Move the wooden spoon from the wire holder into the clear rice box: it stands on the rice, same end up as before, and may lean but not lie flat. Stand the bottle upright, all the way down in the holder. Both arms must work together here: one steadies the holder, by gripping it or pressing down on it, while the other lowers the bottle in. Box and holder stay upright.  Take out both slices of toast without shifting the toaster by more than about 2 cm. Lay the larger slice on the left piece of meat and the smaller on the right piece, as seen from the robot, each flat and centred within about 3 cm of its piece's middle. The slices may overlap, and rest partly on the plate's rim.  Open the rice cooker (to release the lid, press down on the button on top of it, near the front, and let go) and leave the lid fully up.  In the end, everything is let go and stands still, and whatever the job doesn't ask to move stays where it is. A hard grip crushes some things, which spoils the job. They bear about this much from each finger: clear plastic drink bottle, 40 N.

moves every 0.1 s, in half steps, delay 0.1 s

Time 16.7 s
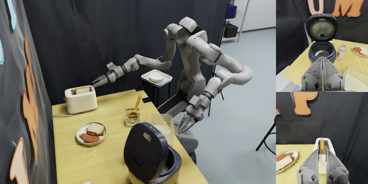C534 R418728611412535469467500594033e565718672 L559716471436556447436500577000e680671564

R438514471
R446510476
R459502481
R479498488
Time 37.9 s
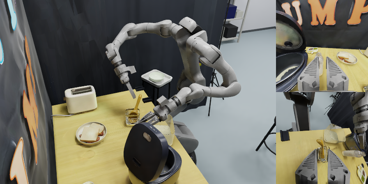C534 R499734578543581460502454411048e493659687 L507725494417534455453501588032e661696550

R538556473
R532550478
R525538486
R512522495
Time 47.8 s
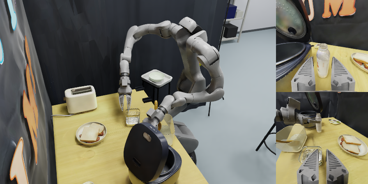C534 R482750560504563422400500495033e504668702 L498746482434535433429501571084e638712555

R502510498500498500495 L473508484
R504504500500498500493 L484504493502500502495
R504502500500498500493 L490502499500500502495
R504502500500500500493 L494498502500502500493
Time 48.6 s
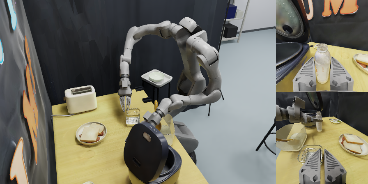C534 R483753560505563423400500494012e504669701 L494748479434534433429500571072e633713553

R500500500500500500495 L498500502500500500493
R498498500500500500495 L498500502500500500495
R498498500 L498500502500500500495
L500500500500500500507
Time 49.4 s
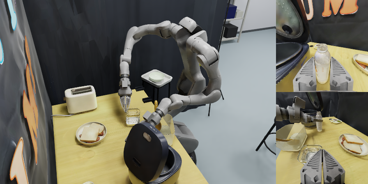C534 R482753560505563423400500494002e504669701 L493748479434535434429500571070e633713553

L499434508500506500500
L501412518500510500500
L500408558500530500500
L501414592500546500500
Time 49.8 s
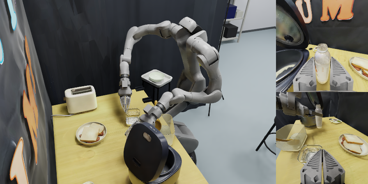C534 R482752560505563423400500494002e504669701 L493734482429534438434500575070e636712551

L506422609498554498500
L505428615498556498500
L505440621498558498500
L505452623500560498500
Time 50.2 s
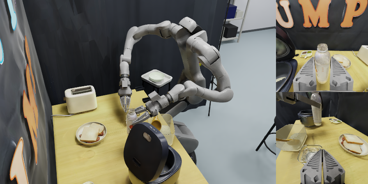C534 R482752560505563423400500494002e504669701 L493717503411534468466500594070e649702542

L505468623500560498500
L505478621498558498500
L505488619498558500500
L503496619500560500500
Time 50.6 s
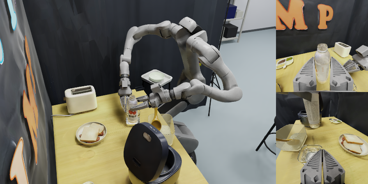C534 R482752560505563423400500494002e504669701 L494710528407535508509500600070e655692530

L503504617500560500500
L502504610498558502500
L503520598498550502500
L500530582498544502500
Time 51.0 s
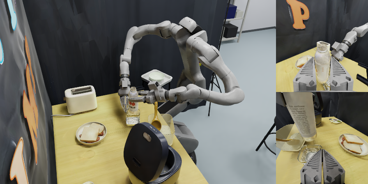C534 R482752560505563423400500494002e504669701 L495712552418535546548499588070e650686517

L498526552498530502500
L496516526498516502500
L499506512500508502500
hold
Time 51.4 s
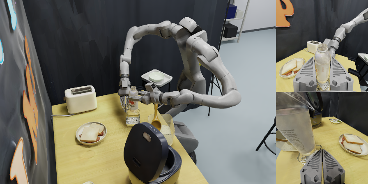C534 R482752560505563423400500494002e504669701 L495718562428535560564500577070e642685511

hold
hold
hold
L498508504
L496520506502500498500
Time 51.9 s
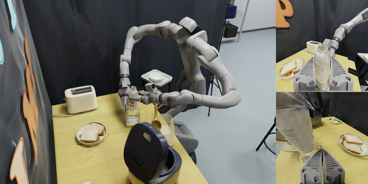C534 R482752560505563423400500494002e504669701 L495718562428534560564500577070e642685510

L498526502
L498526498
L498528498
L500530498
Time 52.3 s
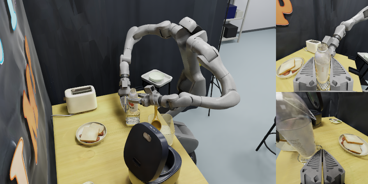C534 R482752560505563423400500494002e504669701 L495723563428535561564499576070e641686511

L500544500
L500558500
L500562498
L498560498
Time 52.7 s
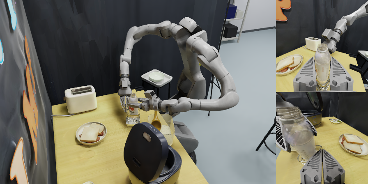C534 R482752560505563423400500494002e504669701 L495734563429535561564499576070e640688512

L498546498
L498530498
L498522498
L498520500
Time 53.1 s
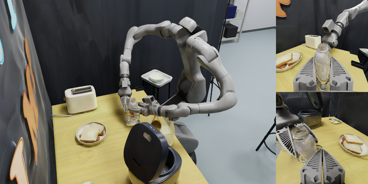C534 R482752560505563423400500494002e504669701 L495743563428535561564499577070e639691514

L498510500
hold
hold
hold
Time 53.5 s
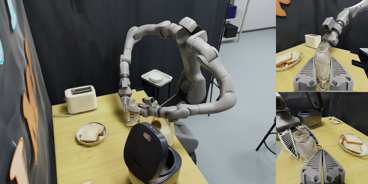C534 R482752560505563423400500494002e504669701 L495745563428535561564499577070e638692514

L500500500500500500522
L502498500500500500522
R500498500500500500513 L502498498500500500513
R500498500500500500513
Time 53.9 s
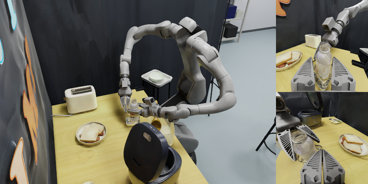C534 R482752560505563423400500494003e504669702 L495745563428535561564499577089e638692514

R500486502500500502510 L509494491
R502474504 L517488485
R497454508 L536476475
R493440508 L551468464
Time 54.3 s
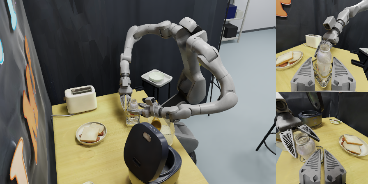C534 R483749560505563423400500494013e504667703 L497743560428534560564499577090e641690514

R493448508 L557472464
R496464506 L557474466
R498482504 L542482477
R498492502 L527492490
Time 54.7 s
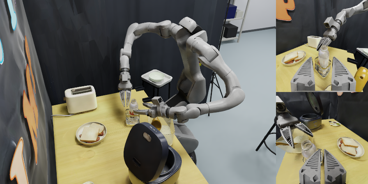C534 R483740561504563423400499494013e504663705 L507736551428534560564499577090e648683514

L512494497
L504496500
L502496500
L502496500
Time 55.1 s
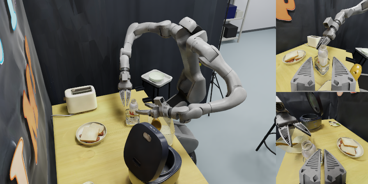C534 R483740561504563423400499494013e504663705 L509736550428535560564499577090e651682515

hold
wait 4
R489494507500500500507
R481488515500500500507
R462476527500500500516
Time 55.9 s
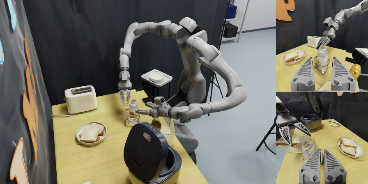C534 R482739562505563423400500493017e504662706 L509735550428535561564499577090e651682515

R449468534500500500513
R454474529498502502511
R467482518498502502506
R483490507
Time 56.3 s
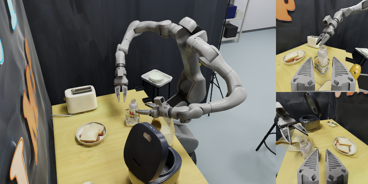C534 R475735568505563423400500494032e505660709 L509735550428535561564499577090e651682515

R492494499
R498496498
R496496498
R498498498
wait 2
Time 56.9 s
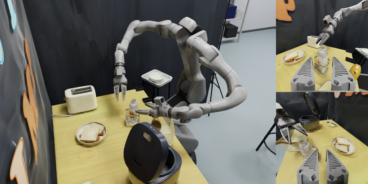C534 R474734569505563423400500494033e505659709 L509735550428535561564499577090e651682515

hold
hold
hold
hold
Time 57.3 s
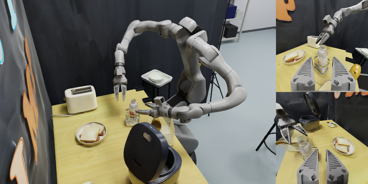C534 R473733569505563422400500494033e505659709 L509735550428535561564499577090e651682515

hold
hold
hold
hold
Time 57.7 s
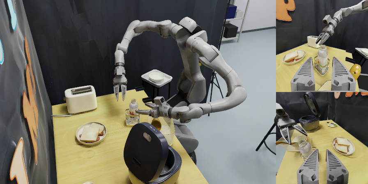C534 R473733569505563422400500494033e505659709 L509735550428535561564499577090e651682515

hold
hold
hold
hold
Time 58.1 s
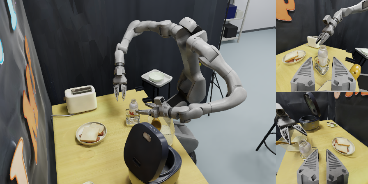C534 R473733569505563422400500494033e505659709 L509735550428535561564499577090e651682515

done
